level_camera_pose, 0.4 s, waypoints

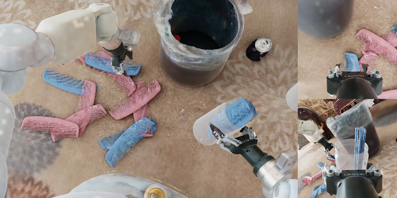R 211 1062 255, -53 37 77, 81 50 31, 86. L -71 1187 477, 20 98 -6, -26 0 -97, 65. Camera 1215, 0 96 29, 100 0 0
R553765314447537577581550531086 L482797369520598494474500403065

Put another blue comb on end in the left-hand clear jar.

R553765314447537577581550531045 L483798369520598494474500403066
